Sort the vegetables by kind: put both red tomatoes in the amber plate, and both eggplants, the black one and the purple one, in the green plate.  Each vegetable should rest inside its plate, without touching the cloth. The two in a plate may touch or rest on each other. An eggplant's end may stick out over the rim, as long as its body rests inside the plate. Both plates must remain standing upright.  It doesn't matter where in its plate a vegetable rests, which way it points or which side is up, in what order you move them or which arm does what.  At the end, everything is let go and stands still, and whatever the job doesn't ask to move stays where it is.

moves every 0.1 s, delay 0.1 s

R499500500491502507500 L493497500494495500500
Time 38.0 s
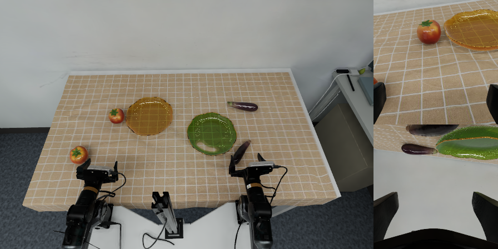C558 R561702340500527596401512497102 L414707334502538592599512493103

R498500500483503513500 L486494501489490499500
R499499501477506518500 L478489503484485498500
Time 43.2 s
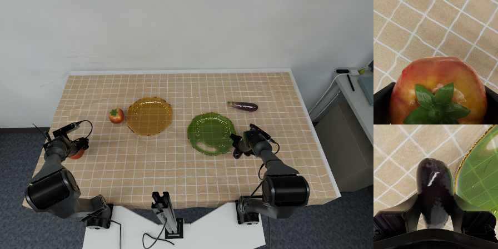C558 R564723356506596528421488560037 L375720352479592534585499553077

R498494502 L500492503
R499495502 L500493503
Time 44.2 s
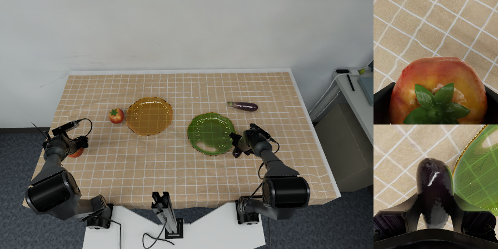C558 R563721357505596529421486560036 L375716354479591536585499552077

R489498507 L529472521
R486499509 L545482533
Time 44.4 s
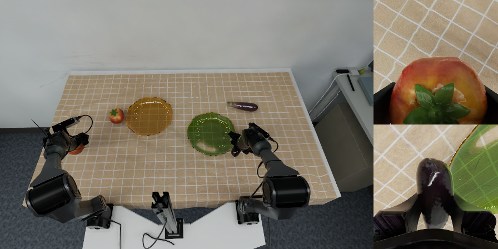C558 R559720359505595529421486560036 L381710359479591536586499551077

R485501509498499497490 L555492540
R482502511498499497490 L561500545
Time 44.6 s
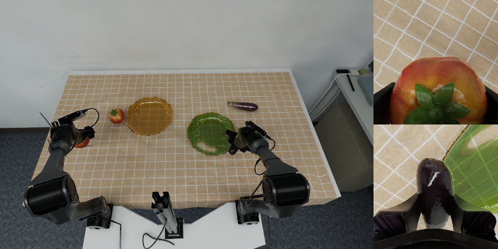C558 R556719361505596529421486560036 L391707366479590537586499551077

R481503513498499497490 L562505546
R478503515497500497490 L562506546
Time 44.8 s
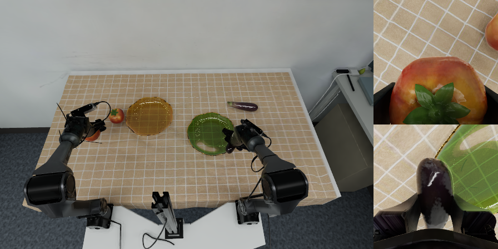C558 R553719362506596529421487560036 L399707373479590537586499551077

R476504517497500497490 L562506546
R474504517497500497490 L562506546499498499490
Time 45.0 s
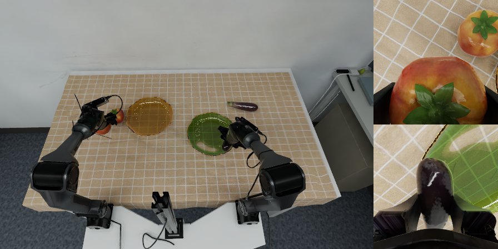C558 R549719365506596528421488560036 L409707381479590537586499552077

R473505517498499496490 L562506546
R475510516498499496490 L562507546
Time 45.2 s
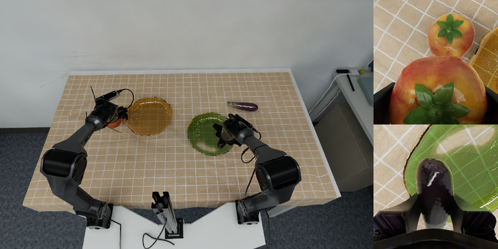C558 R543719368507596527421489560036 L420707390479590537585498552077

R476514516498499496490 L562507545
R483522512497500497490 L562507545
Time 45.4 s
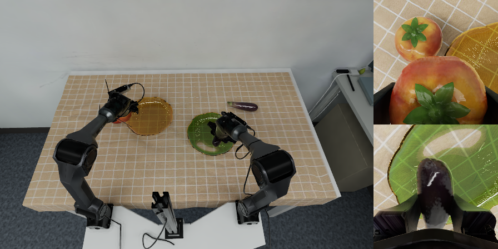C558 R538721371508596527420490559036 L433708401480590537585498552077

R488527509498500497490 L562507545499499501490
R495530505498499497490 L559514544502499500490
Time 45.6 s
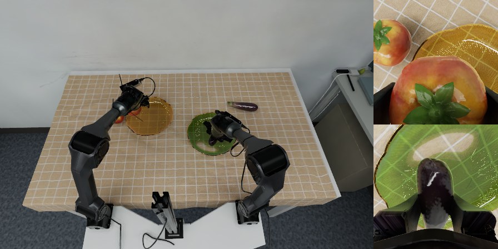C558 R536724372509596525421492560036 L442708407480590538585497552077

R498529505 L557522542504499499490
R501526503 L538544528500499500490
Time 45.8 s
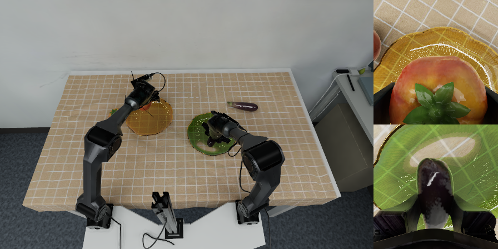C558 R535728373510596525421493560036 L452710415481589540585495552077

R502525500 L520562515495499502490
R503522499 L504563505494499503490
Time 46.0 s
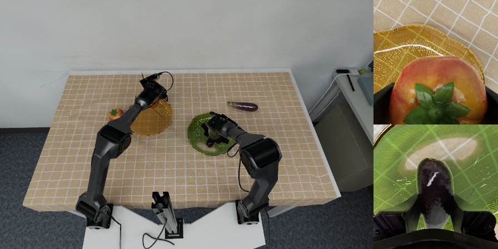C558 R535732373510596525420493560036 L457721418480590538585497552077

R503520499 L499554502495499502490
R503516499 L498534503
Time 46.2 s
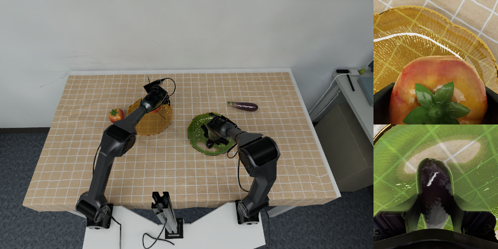C558 R535733373510596525420493560036 L457728418479591536585499553077

R503513498 L498521502
R503511498 L497515501
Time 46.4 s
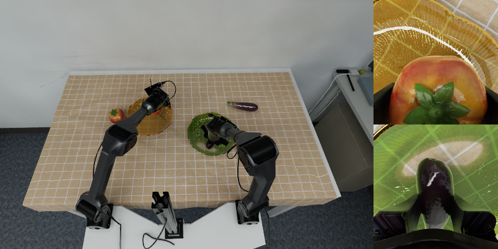C558 R535735374510596525420492560036 L458730418479591536585499553077

R503509498 L496513501
R503506498499499499515 L496510500499500501527
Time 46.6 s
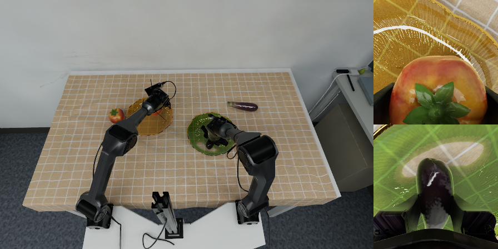C558 R535735374510596525420492560037 L458731418479591536585498553078

R503503497499499499515 L496507500499500502527
R503503497499499499513 L496506500499500502522
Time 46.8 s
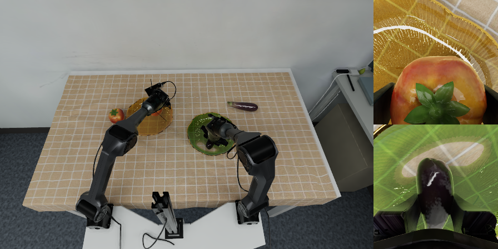C558 R535735374510596525420492560050 L458731418479591536585498553099

R503503497 L495507500499500501505
R503503497 L496507500
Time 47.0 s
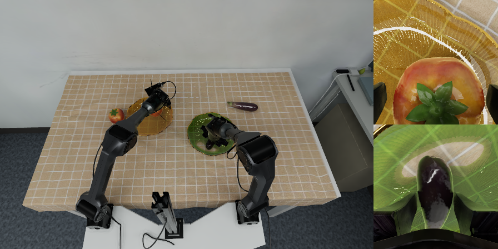C558 R535735374510596525420492560050 L457731418479591536585498553101

R503503497 L496507500
R503503498 L496507499
R502503498 L496507499
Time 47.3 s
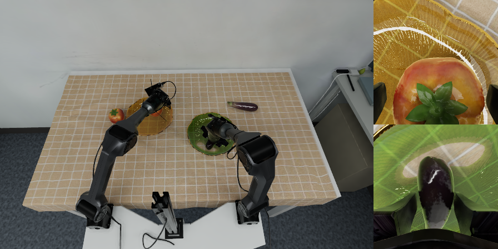C558 R535735373510596525420493560050 L457731418479591536585498553102

R502502499 L497507499
L498506499
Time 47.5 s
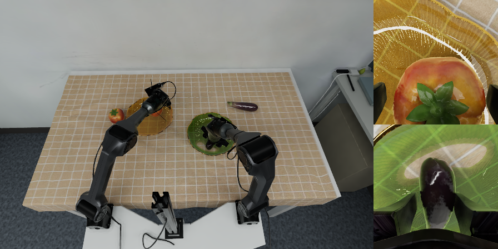C558 R535736373510596524420493560050 L457731418479591536585499553102

L499504500
L499503500
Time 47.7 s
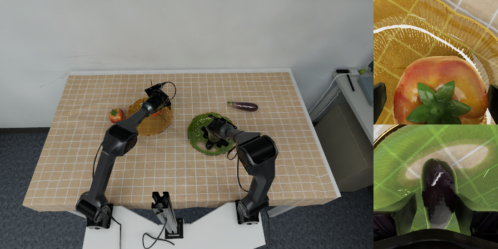C558 R536736373510596524420494560050 L457732418479591535585499553102

hold
hold
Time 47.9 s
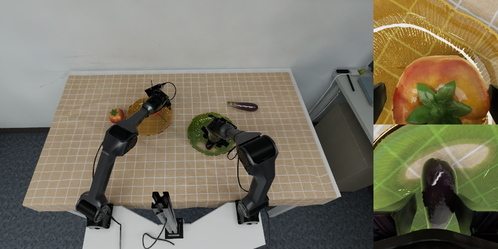C558 R536736373510596524420494560050 L457732418479591535585499553102

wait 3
R499491498 L501494498
R498483495 L502489495
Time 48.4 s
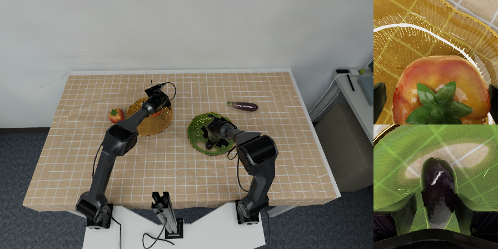C558 R536736373510596525420493560050 L457732418479591535585499553102

R499465493501503500500 L504478491
R498451492501506501500 L506468487
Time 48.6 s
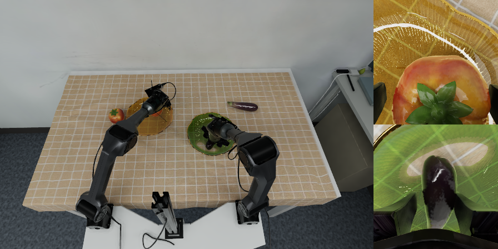C558 R536730372511596525420493560050 L457730418479591535585499553102

R511451510503516502506 L498458482503494499500
R524458526505524503506 L493453477505489498500
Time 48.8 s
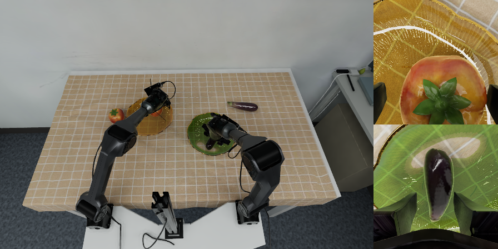C558 R537724373512596526423492563053 L457726416478591536584499554102

R537474542506531504507 L475461477505482497500
R543485548507534505505 L460471480504478498500
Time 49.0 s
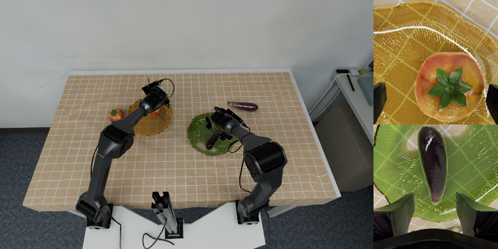C558 R542718379514595528434488574058 L455719413477590537580496560102

R546494552506534504507 L448482482502475498500
R547496552506534504505 L440488485501474499500
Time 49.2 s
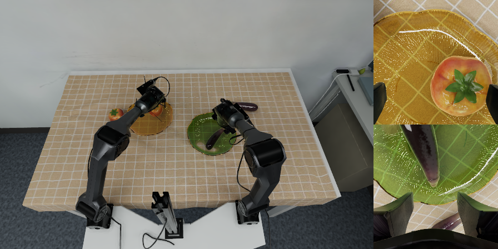C558 R551717390518594529453482587063 L446716409472590535569494572102

R547495553506534503507 L438489486502473499500
R547494553506534504505 L439489486503474499500
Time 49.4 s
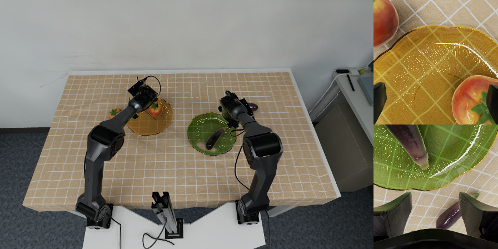C558 R556717397520594529466479592066 L438716408469590532561493579102

R546495553507534504507 L444491488503475499500
R546496551507533503505 L448493489502477498500
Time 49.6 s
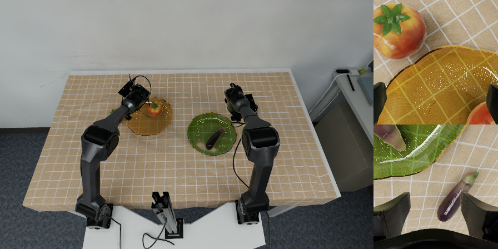C558 R564716407524593529484475595071 L428715406465589529550492586102

R540502544505530503505 L458499493502481499500
R535508537504527503500 L466505495501484499500
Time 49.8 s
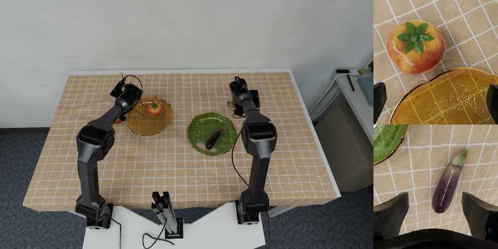C558 R572717417528592527505470595075 L419716405462589525538490592102

R524513523502517502500 L479507497501490499500
R515515512501510501500 L488508500501495500500
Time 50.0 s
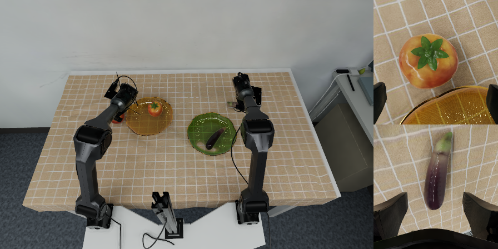C558 R576720421529592526514469594075 L416717404461589523532490594102

R507509504500504500500 L494506500
R502503503 L498503501
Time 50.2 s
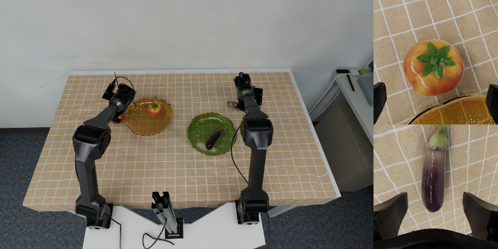C558 R577723421530592524515471594075 L415718404461589523532490594102

R500498502
R500496502
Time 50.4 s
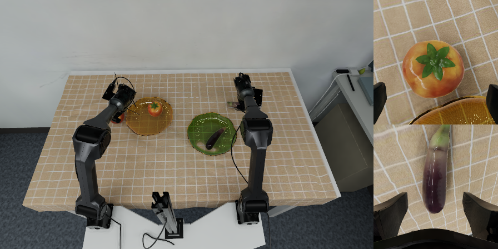C558 R577723421530592524515471594075 L415718404461589523532490594102

R500496502
R500496502
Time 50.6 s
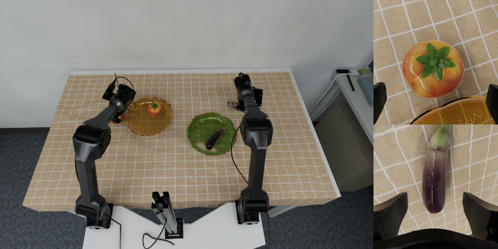C558 R577722422530592524515470594075 L415718404461589523532490594102

R500497501
hold
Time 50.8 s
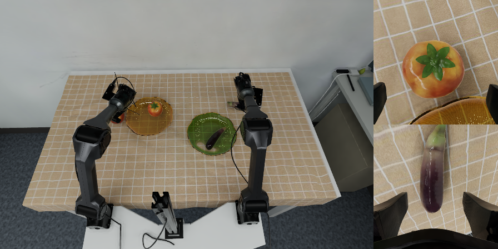C558 R577722422530592525516469594075 L415718404461589523531490594102

hold
hold
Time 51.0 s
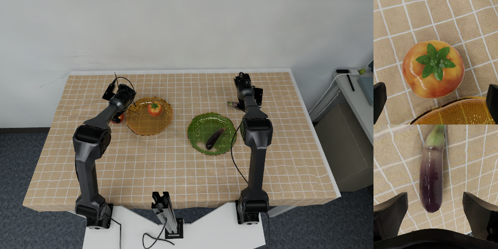C558 R577722422530592525516469594075 L414718404461589523531490594102

R502507500498500501500 L496507501498500500500
R504514501497500501500 L492513503496500500500
R507523502494500501500 L487523505494500500500
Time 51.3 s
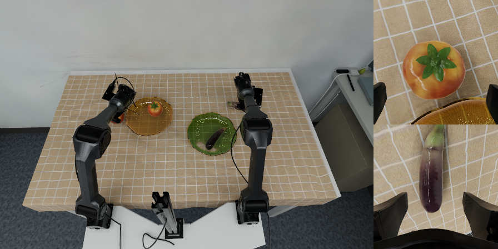C558 R578723423530592525516470594075 L413720404460589521531491595102

R508530502492500501500 L485529507493500500500
R508530502492500502500 L487529508494501499500
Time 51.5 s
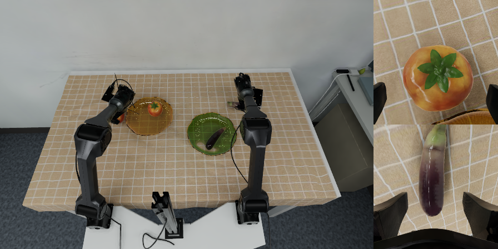C558 R580729423531593520517474595075 L409726404459590516530497595102

R506528501493500502500 L490527507495501498500
R504520501496499502500 L495518507498501498500
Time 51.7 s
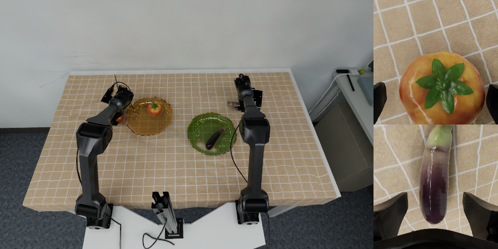C558 R581732424530594517517477596075 L408730405459590513530500595102

R502513501 L498511506
R500506501499499502460 L501504505501501498460
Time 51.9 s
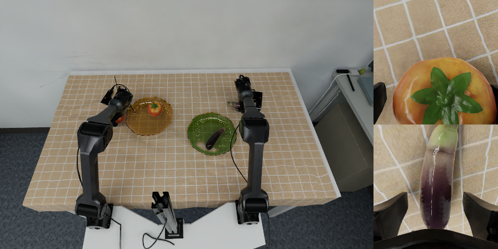C558 R582735423530594515517479596069 L406734405459591512531501595095

R499502502500499502460 L502499505501501499460
R498501501501499502460 L502498504501500499460
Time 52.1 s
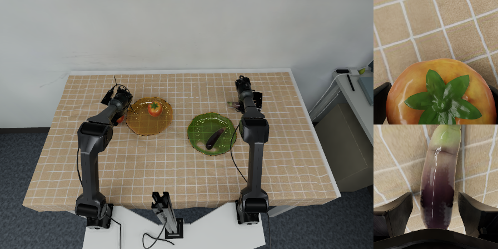C558 R582736424530594515517479596044 L406734405460591512531501595076

R498501500500500501460 L503498503501500499460
R498501500500500501460 L503498503501500499460
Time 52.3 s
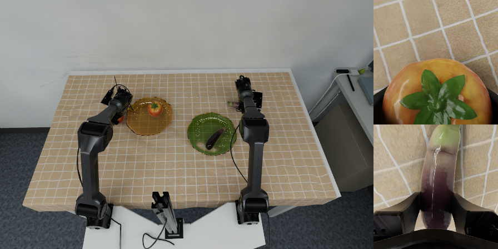C558 R582736424530594515517479596041 L406734406460591512531501595075

R498501499500500502460 L502498503501500499460
R498500500500500501460 L502498502501500499460
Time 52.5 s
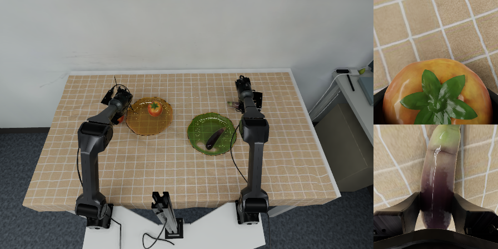C558 R582736424530594515517479596041 L407734406460591513531500595075

R499493500501500501490 L501491501
R499485500502499500490 L500485501
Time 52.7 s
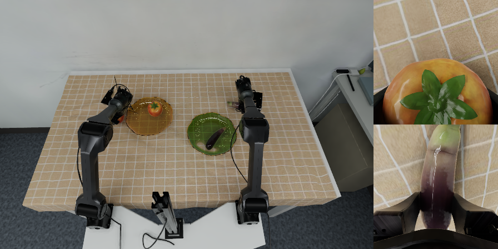C558 R581736424529594515517479596041 L407733406460591513531500595075

R498472500505499500490 L499472501502501500490
R498461500506499499490 L498461500504500500490
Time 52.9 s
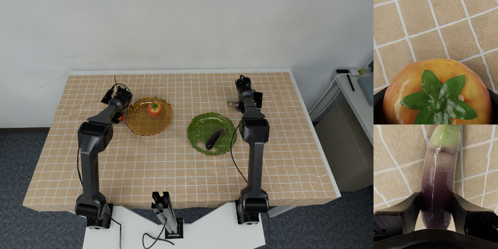C558 R581732423529594517517478596041 L407730407461591514532499595075

R496458499508500499490 L498456498506499500490
R494460497509500499490 L498457498506499500490
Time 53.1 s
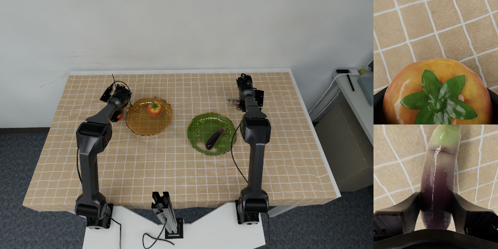C558 R581725423529594520517474595041 L407724407461590518532495595074

R494474497506500499490 L498470498504499500490
R496485500504500499490 L499483498
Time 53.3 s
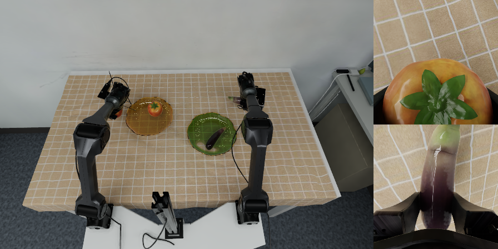C558 R580722422529593522518472594041 L407720408461590519531493595074

R499493502 L499491497
R500496501 L499494497
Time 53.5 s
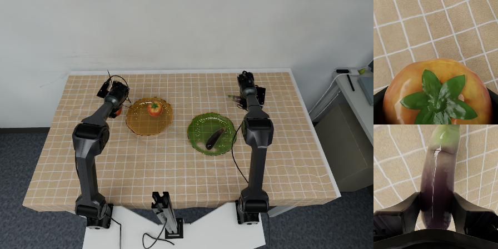C558 R580721422529593523518471594041 L407720408461590520531493595074

R500496501 L499494497
R500496501 L499494497
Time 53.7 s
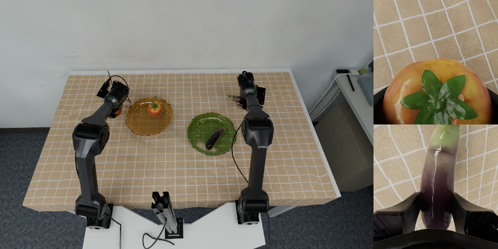C558 R580722422529593523518471594041 L407719408461590520531493595074

R500495502 L499494498
R500496502 L499496498
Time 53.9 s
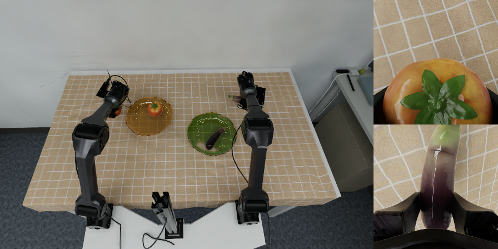C558 R580721423529593524517471594041 L407718407461590520531493595074

R500497501 L499498499
hold
